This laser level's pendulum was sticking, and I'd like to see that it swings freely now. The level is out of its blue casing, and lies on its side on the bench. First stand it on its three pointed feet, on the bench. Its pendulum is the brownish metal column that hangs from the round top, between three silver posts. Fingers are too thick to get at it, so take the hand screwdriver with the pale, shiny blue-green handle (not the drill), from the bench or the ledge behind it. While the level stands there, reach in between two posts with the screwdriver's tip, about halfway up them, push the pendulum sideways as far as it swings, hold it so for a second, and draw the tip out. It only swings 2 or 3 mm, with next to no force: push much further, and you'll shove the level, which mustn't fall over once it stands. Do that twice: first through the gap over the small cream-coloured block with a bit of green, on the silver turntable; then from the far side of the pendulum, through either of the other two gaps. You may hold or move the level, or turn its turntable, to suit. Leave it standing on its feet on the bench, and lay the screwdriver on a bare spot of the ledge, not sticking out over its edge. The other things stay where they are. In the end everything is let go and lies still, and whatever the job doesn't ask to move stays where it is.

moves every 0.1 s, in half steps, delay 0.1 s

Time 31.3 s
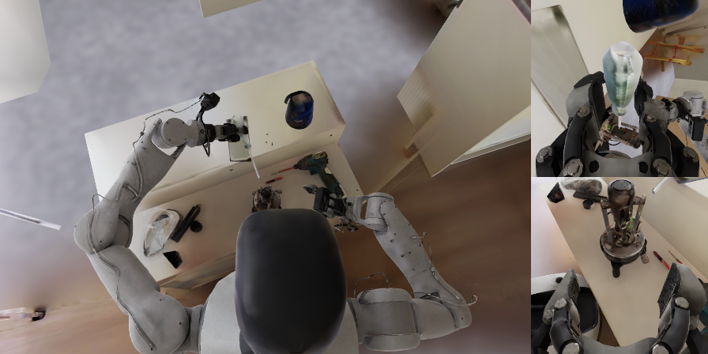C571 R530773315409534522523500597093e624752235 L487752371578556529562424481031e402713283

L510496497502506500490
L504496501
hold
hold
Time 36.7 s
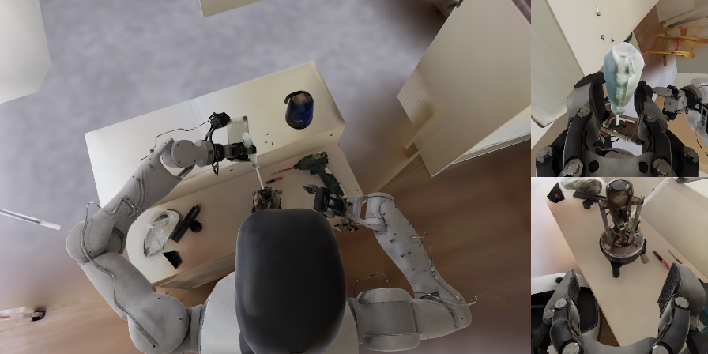C571 R530773315409534522523500597093e624752235 L493758357579556527561424479030e397715277

L494494515
L488488531
L483474550
L481462560
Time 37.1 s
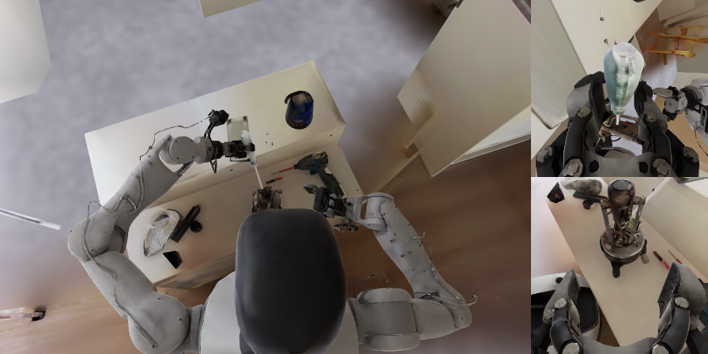C571 R530773315409534522523500597093e624752235 L491758361578556526561424479030e398714279

L489452553516506500490
L498446542532514500490
L508458515536518501490
L512468498535518499490
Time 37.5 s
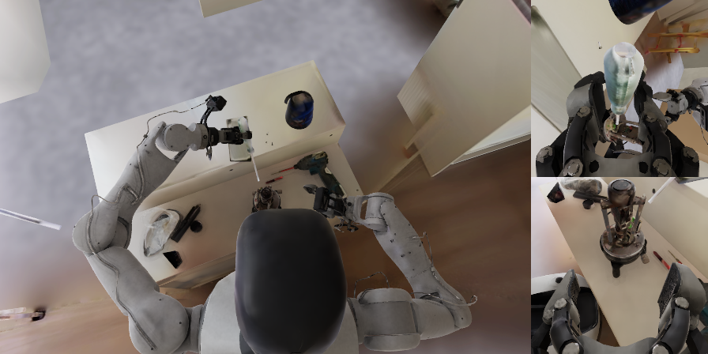C571 R530773315409534522523500597093e624752235 L490750368580552528560430461030e400713281

L512476484535520499490e488514486
L511480481534518501490e488516484
L509480479535518499490
L507480479535518499490
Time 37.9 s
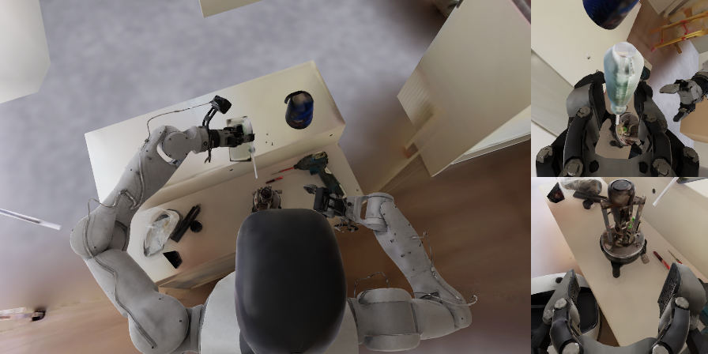C571 R530773315409534522523500597093e624752235 L493747364584546528552443437030e398715279

L503484476535518499490
L504484474535518499490
L500488472535518499490
L498488469535518499490
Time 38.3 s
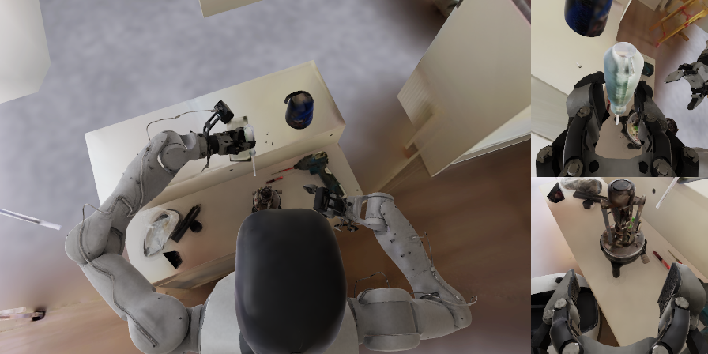C571 R530773315409534522523500597093e624752235 L493746358588538527542461418030e395716275

L495490467535518499490
L495490467535518499490
L493492465535516499490
L491492462535516499490e484520469
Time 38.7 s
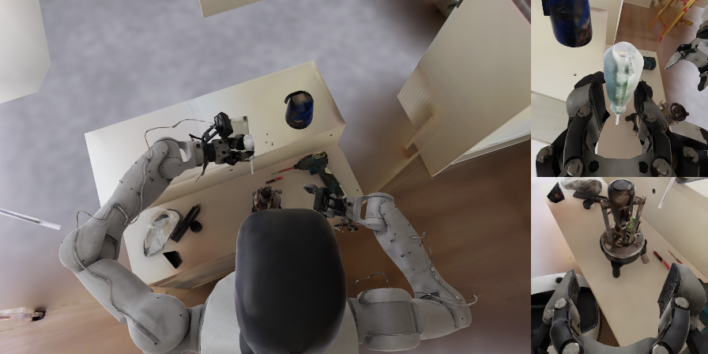C571 R530773315409534522523500597093e624752235 L492745351592532524531483406030e392717271

L490496458535518499490e484520468
L488496458535518499490
L484498455535516499490
L484498453535516499490
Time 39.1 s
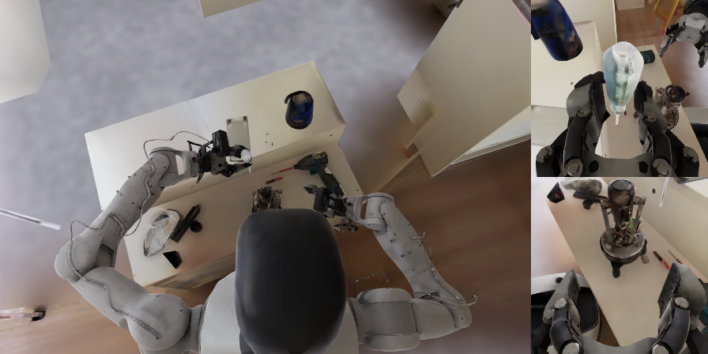C571 R530773315409534522523500597093e624752235 L490746342594527519518509402030e389720264

L483504449533518499490
L483504449535518499490
L479506447535516499490
L480506445535516499490
